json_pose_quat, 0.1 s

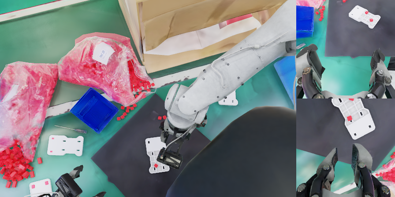R 247 -104 110, -11 23 -97, 90 43 0, 26. L 318 169 125, 3 -90 -44, -100 -3 0, 91. Camera 201 43 1024, 21 -19 -96, -67 -74 0
{"right": {"position": [0.247, -0.104, 0.110], "rotation": [0.110, -0.529, -0.839, -0.067], "gripper": 0.026}, "left": {"position": [0.318, 0.169, 0.125], "rotation": [0.367, 0.609, -0.590, 0.383], "gripper": 0.091}}

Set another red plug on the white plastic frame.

{"done": true}
